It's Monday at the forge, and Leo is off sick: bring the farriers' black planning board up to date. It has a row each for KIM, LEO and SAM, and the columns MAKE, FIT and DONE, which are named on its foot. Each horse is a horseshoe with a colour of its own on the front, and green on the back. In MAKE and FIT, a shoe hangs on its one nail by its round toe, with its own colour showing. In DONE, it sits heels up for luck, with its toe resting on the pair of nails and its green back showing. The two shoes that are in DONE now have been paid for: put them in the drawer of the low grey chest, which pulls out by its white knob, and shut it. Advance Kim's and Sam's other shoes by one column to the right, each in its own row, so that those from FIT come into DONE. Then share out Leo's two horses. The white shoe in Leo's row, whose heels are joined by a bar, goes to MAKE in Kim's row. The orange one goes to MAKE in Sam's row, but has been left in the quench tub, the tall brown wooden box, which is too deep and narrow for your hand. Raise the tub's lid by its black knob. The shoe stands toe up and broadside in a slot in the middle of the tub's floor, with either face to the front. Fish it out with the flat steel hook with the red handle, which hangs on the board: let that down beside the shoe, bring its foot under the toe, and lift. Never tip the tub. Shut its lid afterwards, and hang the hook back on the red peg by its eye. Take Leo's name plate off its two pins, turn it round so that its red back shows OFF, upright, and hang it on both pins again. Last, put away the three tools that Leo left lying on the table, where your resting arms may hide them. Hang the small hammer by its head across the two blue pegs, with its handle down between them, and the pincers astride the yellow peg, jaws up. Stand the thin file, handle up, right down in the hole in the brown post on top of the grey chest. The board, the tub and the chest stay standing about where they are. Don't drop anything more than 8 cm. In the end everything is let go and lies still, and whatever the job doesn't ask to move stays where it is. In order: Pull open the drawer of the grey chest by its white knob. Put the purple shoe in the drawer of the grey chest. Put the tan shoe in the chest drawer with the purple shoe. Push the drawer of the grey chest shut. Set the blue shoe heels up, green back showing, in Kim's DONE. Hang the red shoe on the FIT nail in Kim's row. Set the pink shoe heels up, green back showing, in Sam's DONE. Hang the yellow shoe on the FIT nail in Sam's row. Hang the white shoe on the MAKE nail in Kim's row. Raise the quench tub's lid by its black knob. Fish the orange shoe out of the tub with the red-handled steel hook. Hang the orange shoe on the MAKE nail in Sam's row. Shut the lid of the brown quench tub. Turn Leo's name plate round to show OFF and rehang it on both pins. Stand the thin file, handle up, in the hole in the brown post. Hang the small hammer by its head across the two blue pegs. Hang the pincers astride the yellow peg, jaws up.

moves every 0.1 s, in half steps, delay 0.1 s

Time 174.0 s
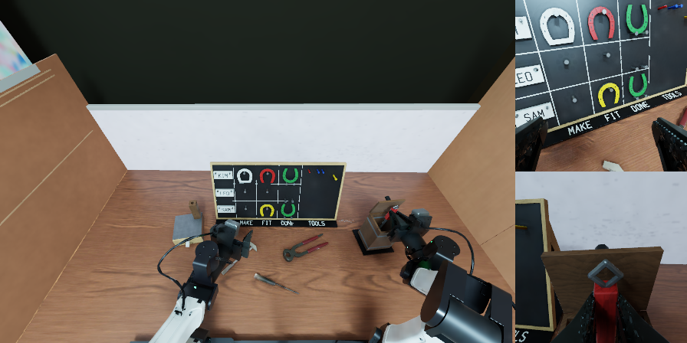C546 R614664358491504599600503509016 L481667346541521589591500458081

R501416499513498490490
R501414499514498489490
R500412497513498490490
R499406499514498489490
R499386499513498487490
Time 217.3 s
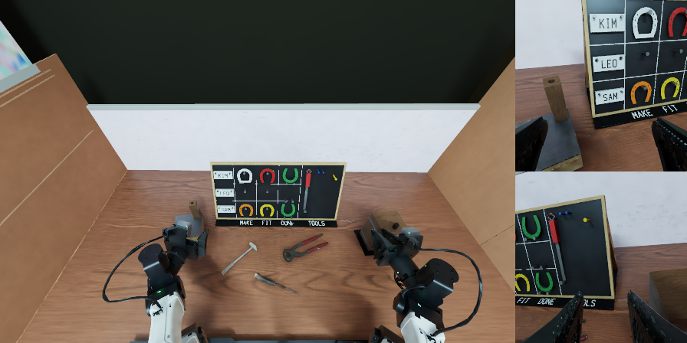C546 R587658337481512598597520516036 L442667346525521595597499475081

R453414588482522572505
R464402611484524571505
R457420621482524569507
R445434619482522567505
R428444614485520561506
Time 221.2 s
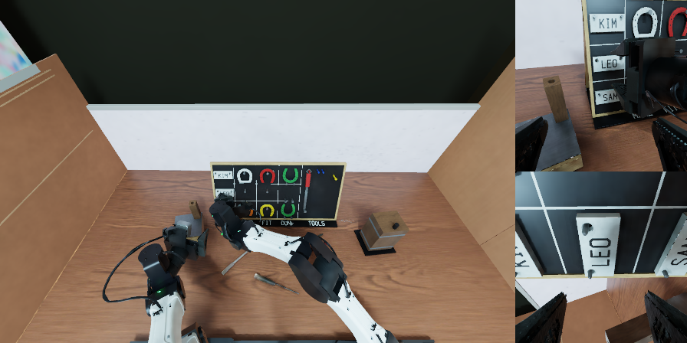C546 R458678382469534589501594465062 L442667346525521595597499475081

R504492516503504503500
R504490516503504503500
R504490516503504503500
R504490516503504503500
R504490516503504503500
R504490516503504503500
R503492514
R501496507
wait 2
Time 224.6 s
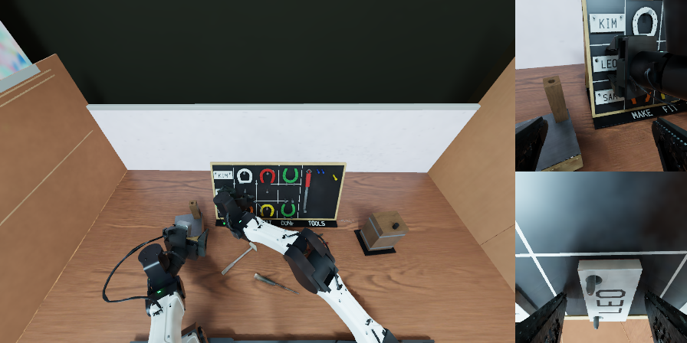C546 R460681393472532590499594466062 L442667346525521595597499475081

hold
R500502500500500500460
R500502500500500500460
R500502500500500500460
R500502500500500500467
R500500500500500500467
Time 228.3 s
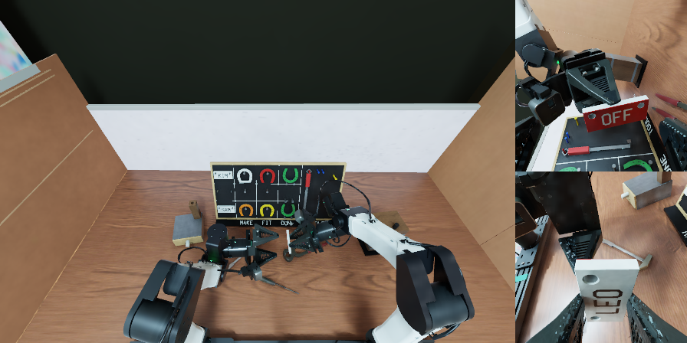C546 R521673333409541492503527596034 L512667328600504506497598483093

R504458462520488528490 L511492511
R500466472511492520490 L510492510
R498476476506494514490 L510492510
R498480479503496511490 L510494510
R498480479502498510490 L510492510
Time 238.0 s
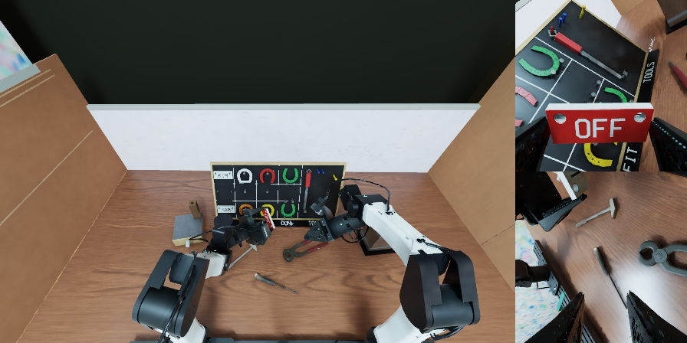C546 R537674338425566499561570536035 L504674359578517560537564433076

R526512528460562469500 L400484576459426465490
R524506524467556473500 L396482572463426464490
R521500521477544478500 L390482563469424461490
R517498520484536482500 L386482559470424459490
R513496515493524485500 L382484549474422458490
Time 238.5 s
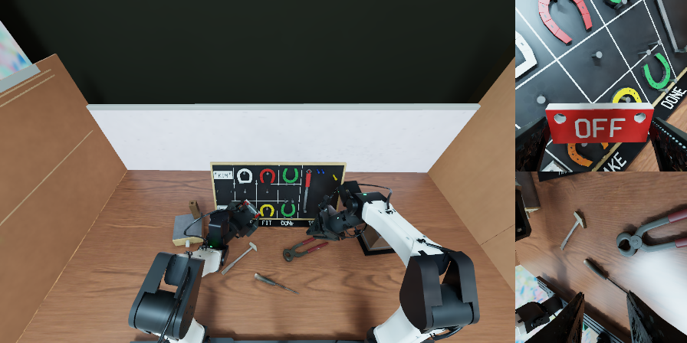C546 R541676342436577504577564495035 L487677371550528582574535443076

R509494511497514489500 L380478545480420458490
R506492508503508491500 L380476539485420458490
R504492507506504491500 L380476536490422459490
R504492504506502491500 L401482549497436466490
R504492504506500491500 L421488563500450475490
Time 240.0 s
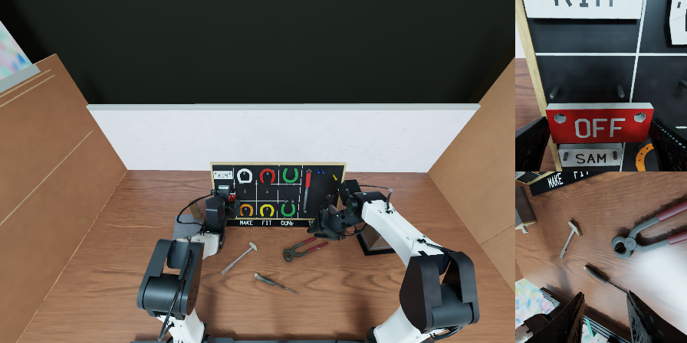C546 R542677343439579506577562486034 L463680387504535593600500495076

R504492501504498493500 L482492507
R504492501504498493500 L482492507
R503492503507498493500 L482492507
R503492503507498493500 L482492507
R504492501507500493500 L482492507
R504492501507500493500 L486496506
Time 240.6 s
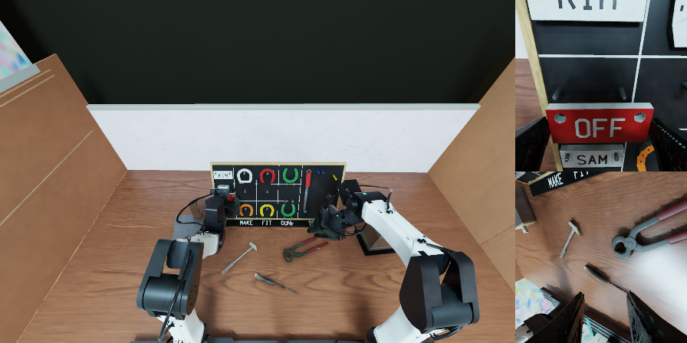C546 R542677343439579506577562485034 L462680387504535594600500496076

R504492501506498494500 L492498503
R504494501504498493500
R504494501504498493500
R504494501504500493500
R504494501504500493500
R504494501504498493500
R504494501504498493500
R504494501504498493500
R504494501504498493500
R504494501504498493500
R503494503506498494500
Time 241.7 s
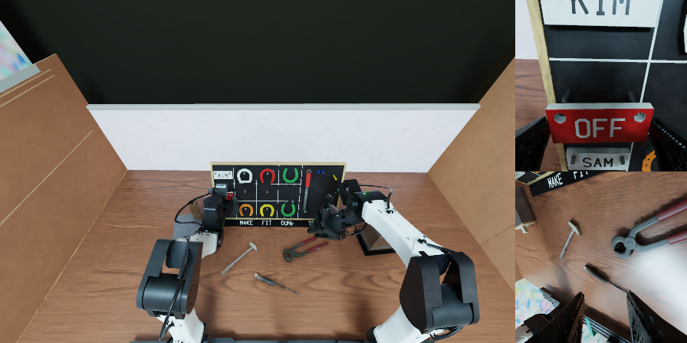C546 R542676343439579506578561486034 L461679388502535594600500498076

R501496501506498494500
R501496501
R501494501
R501494501
R501492501
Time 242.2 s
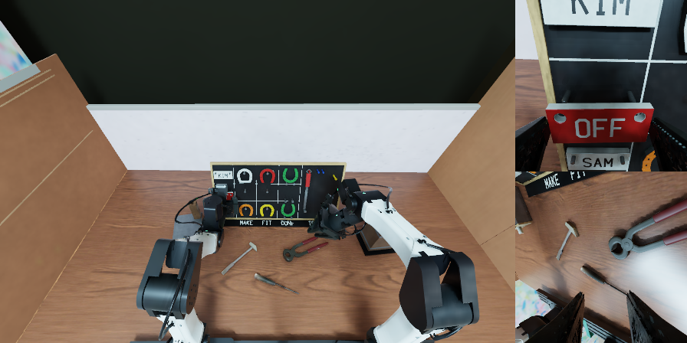C546 R542677343441581506579559486034 L461679388502535594600500498076

R500492500
R500492500 L500500506501502501490
R500492500 L497500511503504503490
R500494500 L499500510
R500494500 L501502504
R500494500 L506500500
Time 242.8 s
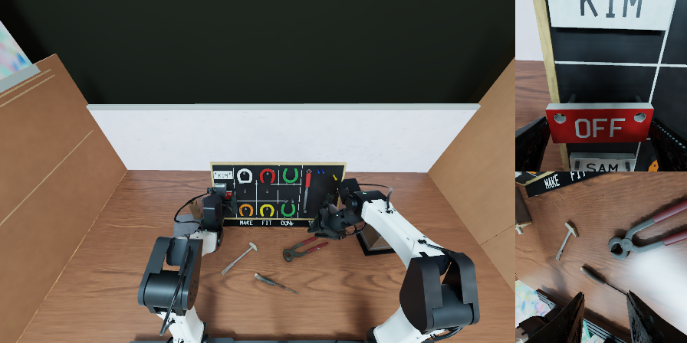C546 R542676343441581507580559487034 L459679389501534594600499499076

R500496500 L506498500
L507500499
R500496500 L508500500
R500496500 L508500500500504503490
L508500500500504503490
L508500500500504503490
L508500500500506503490
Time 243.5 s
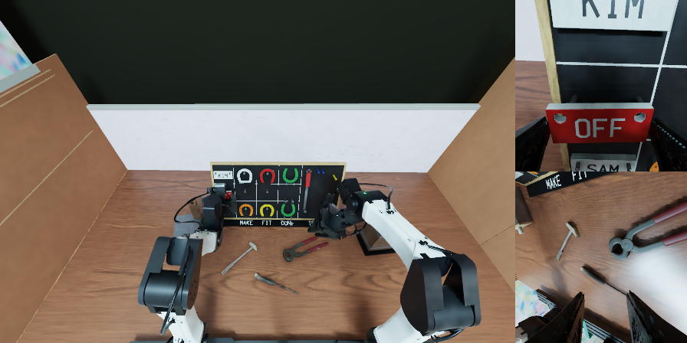C546 R542676343441581507580559488034 L459679389501533594600499499076

L508500500500506503490
L508500500500504503490
L507500499
L507500499
L507500499
L507500499
L507500499
L507500499
L507500499
L507500499
L507500499
L507500499
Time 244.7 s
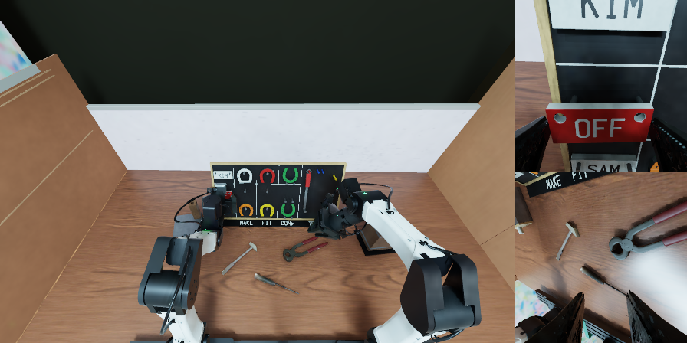C546 R542676343441581507580559488034 L459679389501533594600500499076

L507500499
L507500499
L504500499
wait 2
L504500499500502500490
L508500497500504500490
L507500499
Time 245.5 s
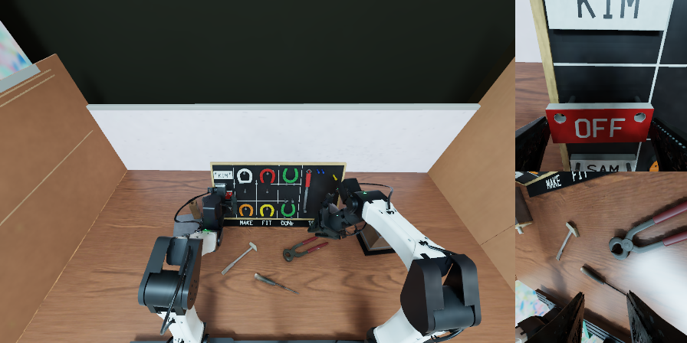C546 R542676343441581507580559488034 L459679389502533594600501498076

L504500499
hold
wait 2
L501502504
L502504510
L503506517
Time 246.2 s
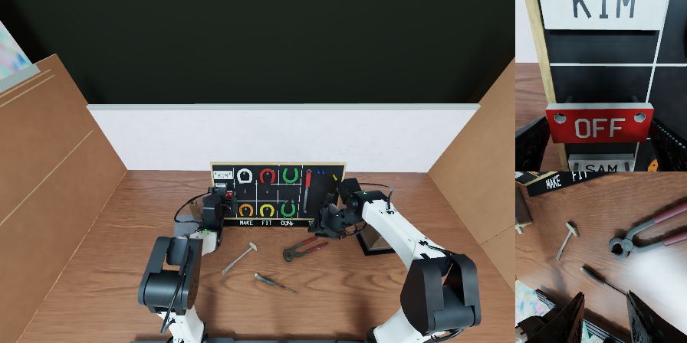C546 R542676343441581507580559488034 L460679389503533594600501496076

L503506520
L503506520
L503508520
L503504514
L502502510
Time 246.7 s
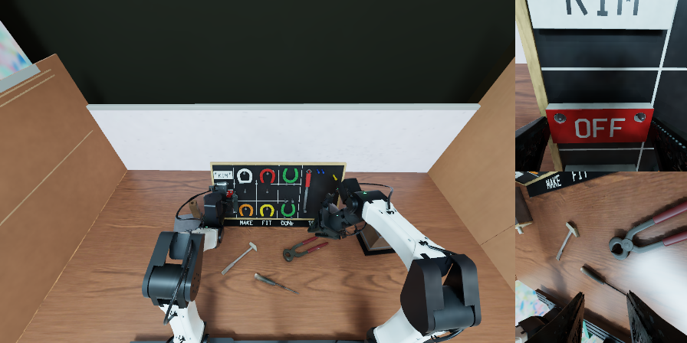C546 R542676343441581507580559488034 L460680392503534594600501496076

L501500504
L501502504
L501502504
L501502504
L501502504
L501502504
L501502504
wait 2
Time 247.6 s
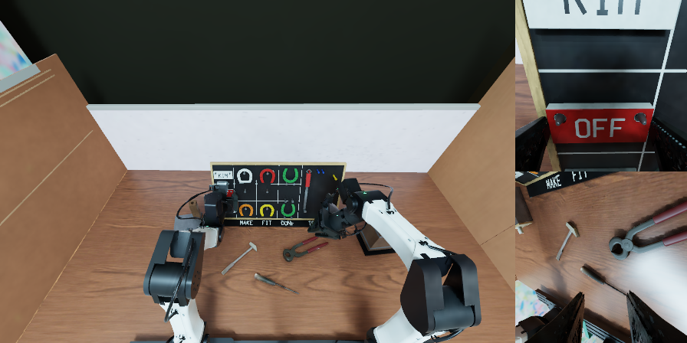C546 R542676343441581507580559488034 L460681393503534594600501496076

hold
hold
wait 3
L500500500500500500517
L500500500500500500517
L500500500500500500514
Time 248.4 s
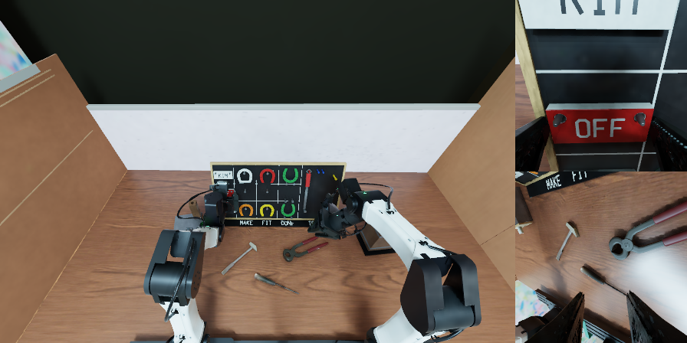C546 R542676343441581507580559488034 L461681393505533594600501495084

L492500500
L490500499
L492500500
L494500475497498500500
L498498451494498497500
L499496432493498493500
L499490424493498490500
L528510438480500475495
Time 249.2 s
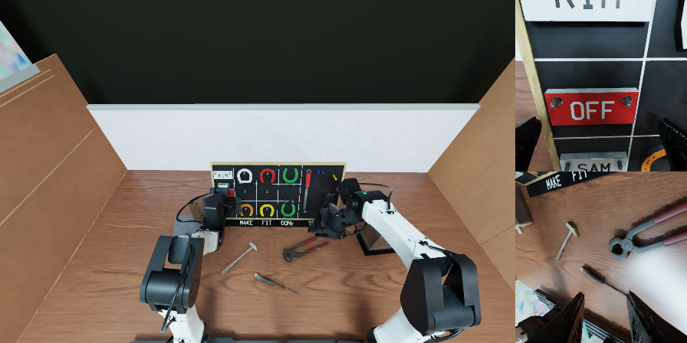C546 R542676343441581507580559488034 L462680388505535594600500494091

L556536449466502461495
L579550448454500447490
L589538450453496437492
L590518448456490434488
L590510443454486433491
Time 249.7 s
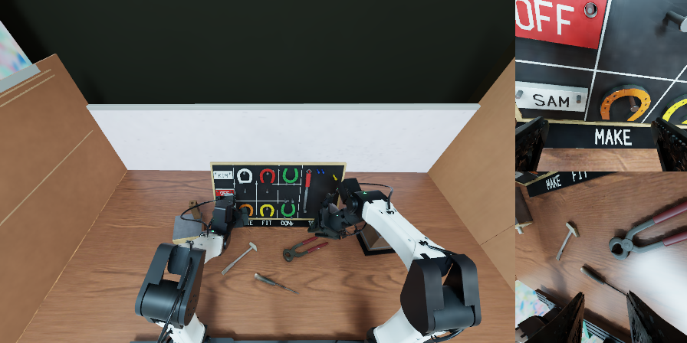C546 R542676343441581507580559488034 L472691378513557581598481498079

L584510431448480435489
L583508424443476438492
L578502417443472444488
L576498414442468448491
L568494407439464454488
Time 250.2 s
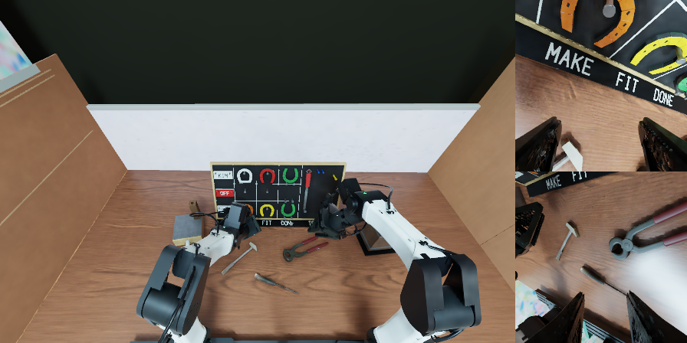C546 R542676343441581507580559488034 L489699361528580553585453526058

L561492403436460460492
L554486399435456467490
L550480398433454471493
L543476394435452478500
L539472392435450484500
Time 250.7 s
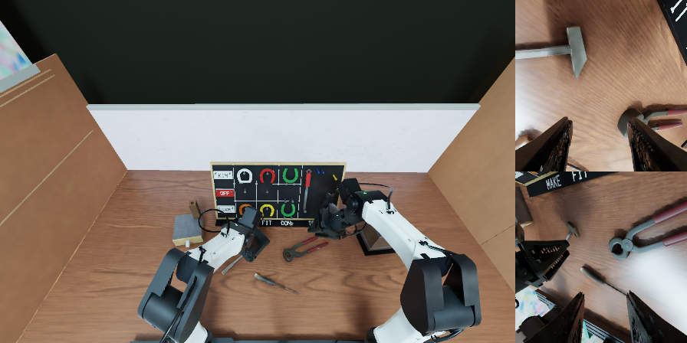C546 R542676343441581507580559488034 L499702339532593519567463564042

L532468394438448489500
L527468398439448493500
L520484416450454496500
L516502432459460499500
L508516455473472499500
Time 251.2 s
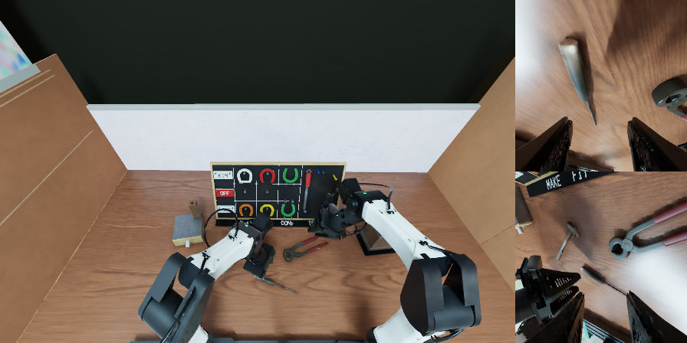C546 R542676343441581507580559488034 L503700321532595493548490587042

L498530465480482500500
L490530468483488503500
L490526468483492503500
L490518470486494503500
L491516472487496502500
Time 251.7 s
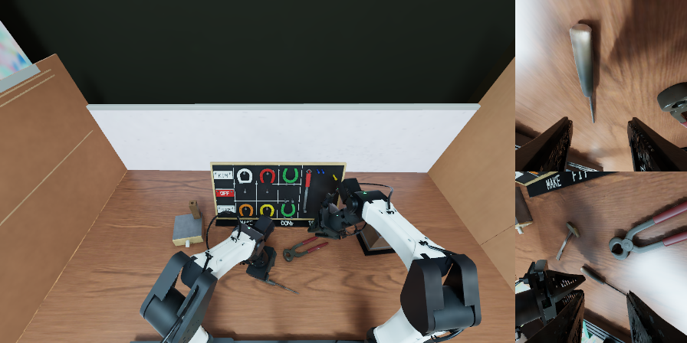C546 R542676343441581507580559488034 L505701319533594490539496592042

L491516472487496502500
L490516470487496502500
L490516470487496502500
L491516472487496502500
L491516472489496503500
L491516472489496503500
L490516473489496503500
L490516473489496503500
L490516473489496503500
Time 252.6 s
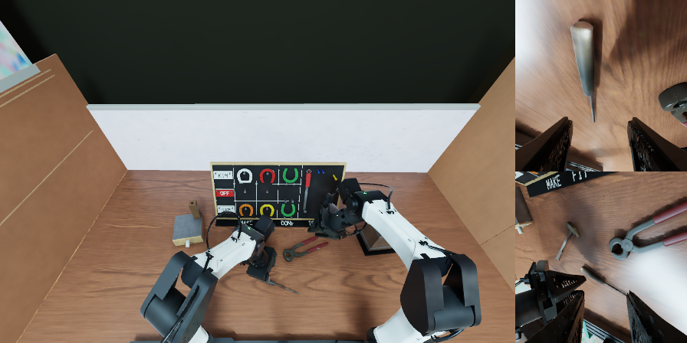C546 R542676343441581507580559488034 L506701318534594490539496592042

L488516475489496503500
L488516475489496503500
L490516473489496503500
L488516475489496503500
L488516475489496503500
L490516473489496503500
L488516475489496503500
L488516475489496503500
L490516473489496503500
L490516473490496502500
L488516475489496503500
L488516472489496503500
L488514472489496503500
L488514472489496503500
L488514472489498503500
L488514472489498503500
L488514472489498503500
L488514472489496503500
L488514472489496503500
L490510476490498502500
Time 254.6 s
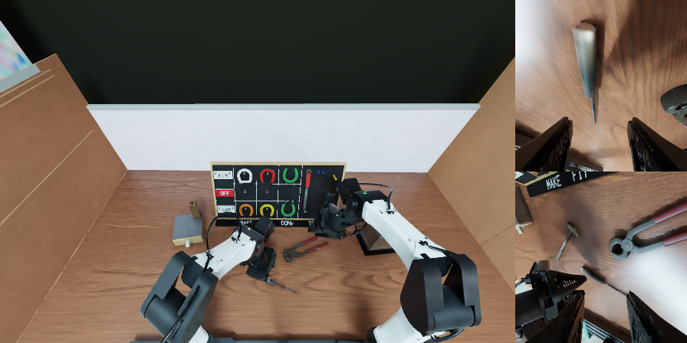C546 R542676343441581507580559488034 L505702318533594490539496592042

L491508480490498502500
L493508479492498500500
L493508482492498500500
L491508480490498502500
L491508480492498503500
L493508482493498501500
L491508483493498501500
L491508480492498503500
L491508480492498503500
L491508483493498501500
L491508483493498501500
L491508480492498503500
L491508480492498503500
L493508482493498501500
L491508483493498501500
L491508480492498503500
L491508480492498503500
L491508483493498501500
L491508483493498501500
L491508480492498503500
L491508480493498501500
L493508482493498501500
L491508480492498503500
L493508482493498501500
L491508483493498501500
L493508482493498501500
L493508482493498501500
L491520483493496501500
L493534485493496501500
L493550485492496503500
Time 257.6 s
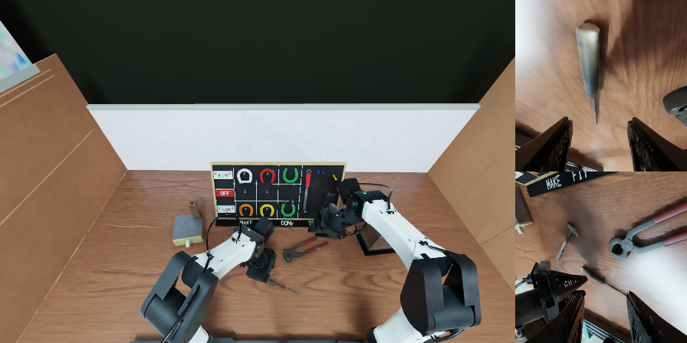C546 R542676343441581507580559488034 L505703318534593489538497592042

L491562483489494503500
L491556480489494503500
L490546479489494503500
L491536480492496503500
L491532480493496501500
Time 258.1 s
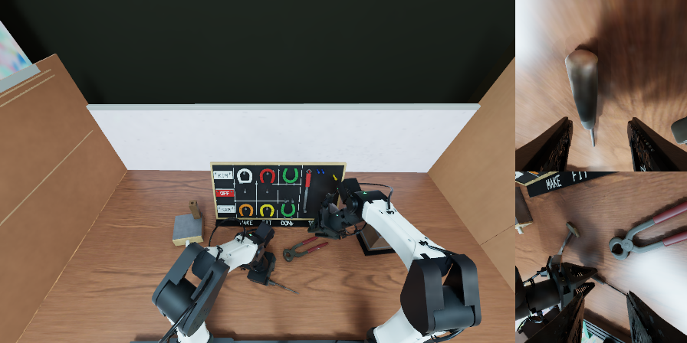C546 R542676343441581507580559488034 L506712318534593489537497593042

L490524479493496501500
L490518479492496503500
L491512480492498503500
L493510482493498501500
L494508483493498501500
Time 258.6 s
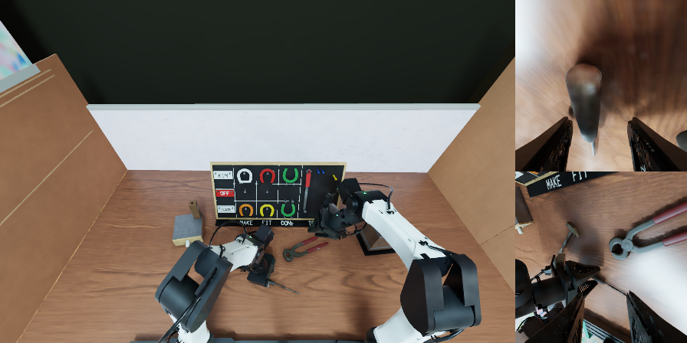C546 R542676343441581507580559488034 L505714318534593489537498593042

L494508483493498501500
L494508483493498501500
L494508483493498501500
L494508483493498501500
L494508483493498501500
L496506487
L497504492
L499502496
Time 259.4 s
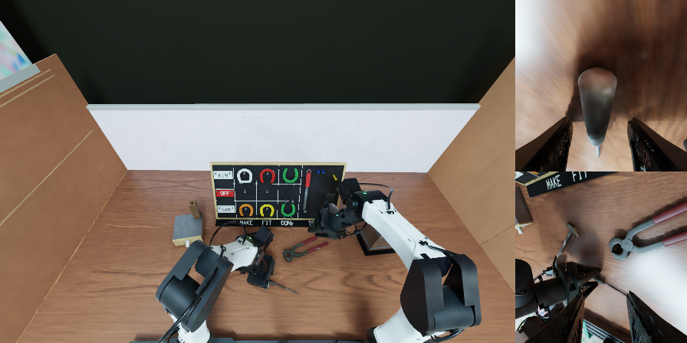C546 R542676343441581507580559488034 L505715316533593487536500593042

L497502497
L497502497
L497502497
hold
L497502497
L497502497
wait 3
L499502499500500500460
L499502499500500500460
L497502500500500503484
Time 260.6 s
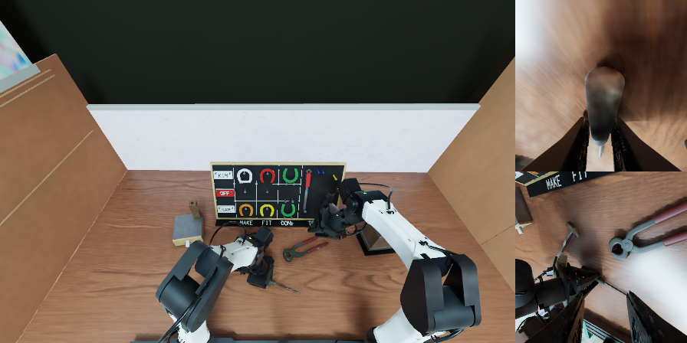C546 R542676343441581507580559488034 L505715316534593487536500593016

L497502500500500503485
L497500503501500501485
hold
L504468518508500497490
L513434532515502493490
L509400537517502494490
L512372551524500493490
L506378576539510488490
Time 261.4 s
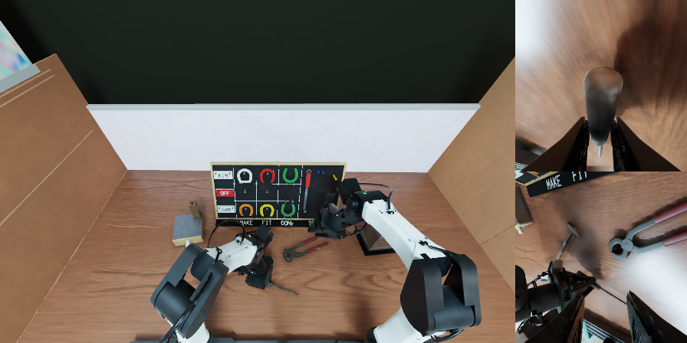C546 R542676343441581507580559488034 L504709314532593483536504593015

L495396596552520487490
L469416621564528492490
L450424636574534496490
R487502507494504497500 L433416648585538505490
R475506514487508493500 L428404653592542512490
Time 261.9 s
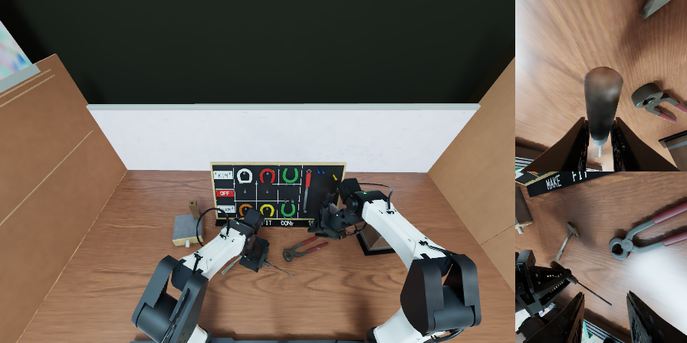C546 R542676343441581507580559488034 L501697326537593500543483589015

R444514532473518482500 L417388648594542522490
R423534542457528472500 L409378644592540529490
R399554541452540461500 L398370632589536537490
R389566536454550452500 L389364624588532544490
R383570525464558448500 L381358610584528554490
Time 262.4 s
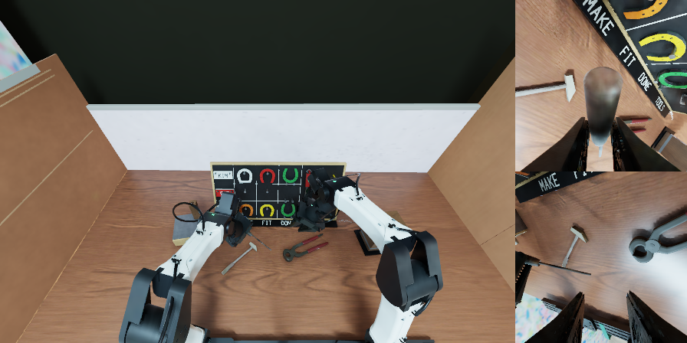C546 R525677349452588496585545473034 L483684353532586540564449558015

R384574518471562447500 L375352599581524560490
R390580501480564446500 L369346585576518566490
R391586494488564446500 L366340573571514570490
R401588478497562449500 L362336558567510574490
R406588473505560452500 L359330547563506579490
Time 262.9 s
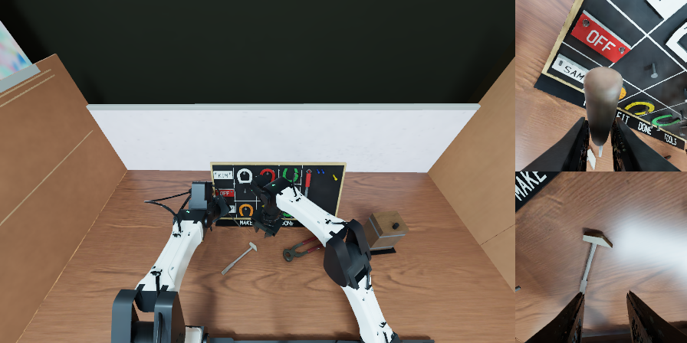C546 R495689347478597492582514445034 L460666369514571569585455528015

R429580472510554459500 L359330530556502580490
R445576476514548466500 L362330518550498583490
R477570492512538473500 L384368524542496572490
R499564504510528479500 L404404532535496562490
R513550513507518484500 L435444532523496542490
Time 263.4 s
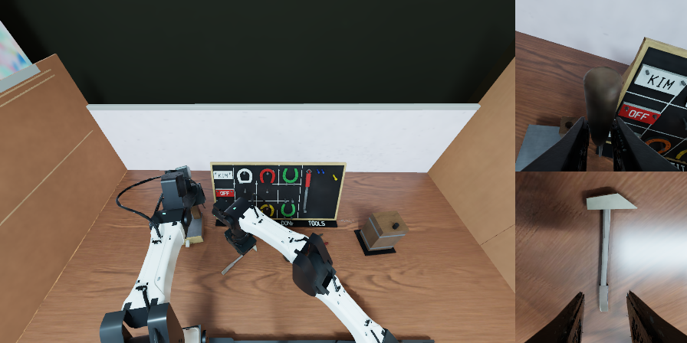C546 R478699339494600498570503428034 L438649375492552585597484519015

R516540515504512487500 L454478527510496527490
R520538508501508487500 L469486517506496517490
R520538505500506486500 L473476507507496513490
R520538505498504487500 L475464503509494511490
R520536505498504487500 L475464500510494510490
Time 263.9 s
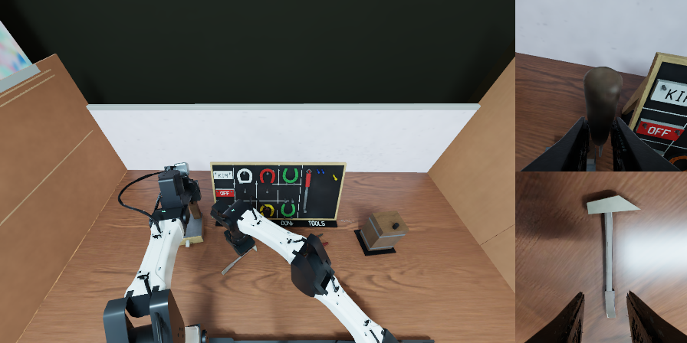C546 R478701340496600501565504424034 L433648380487545588599496516015

R520536505498504487500 L476464502510494510490
R520536505498504487500 L476466502510494510490
R518536507500502489500 L475466500509494508490
R518536507500502489500 L475468500509494508490
R518534504498502487500 L476468499509494508490
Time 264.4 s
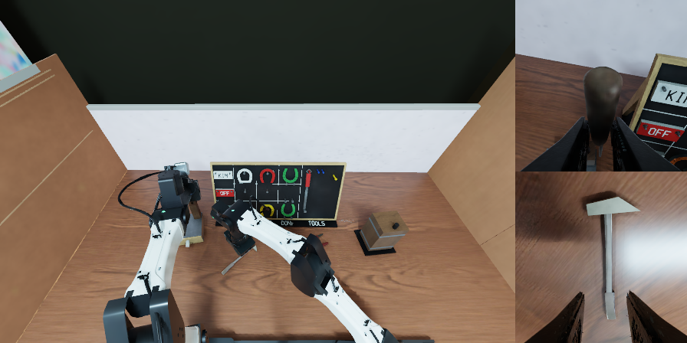C546 R478701340496600501565503424034 L433647380487545589599497516015

R517532503498502490500 L477468500509494508490
R514530503498502490500 L477468500509494508490
R514526503498502490500 L477468500509494508490
R514526503500502492500 L477468500509494508490
R511524506500502492500 L477468500509494508490
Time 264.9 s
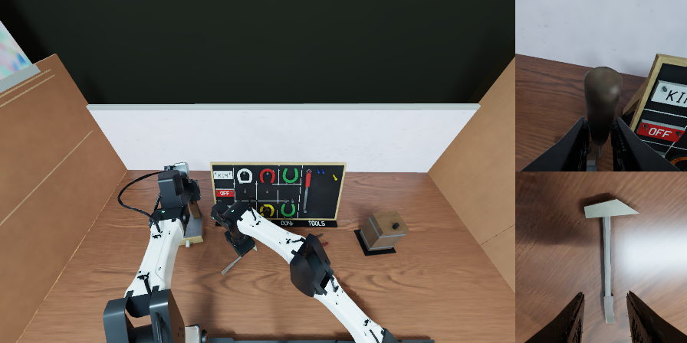C546 R478702340497600501565503424034 L433647380487545588599497516015

R516522504500502492500 L480470500507494507490
R513522504500502492500 L487472499506496506490
R513522504500502492500 L492474500507498504490
R513522504500502492500 L496474501506500503490
R511522506500502492500 L496474501506500503490
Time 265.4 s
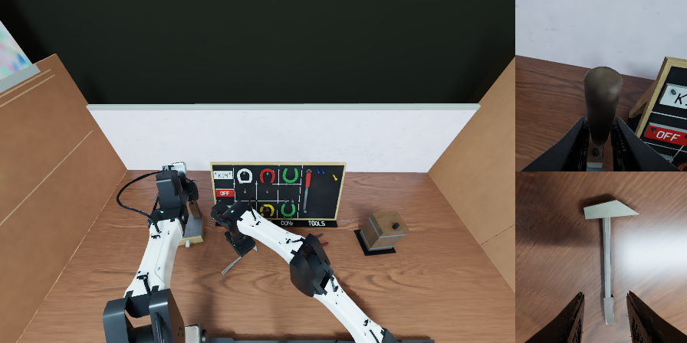C546 R479703340498600501565502424034 L431646380483543589598499519015

R511522506500502492500 L497476500
R511522506500502494500 L497476500
R510518507500502494500 L497476500
R513518504499502493500 L499476501
R511516503500502494500 L497476500
R510516504500502494500 L499476501
R513518501499502493500 L496484501506498500490
R511518503500502494500 L492490503506498500490
R510518504500502494500 L490498504507498499490
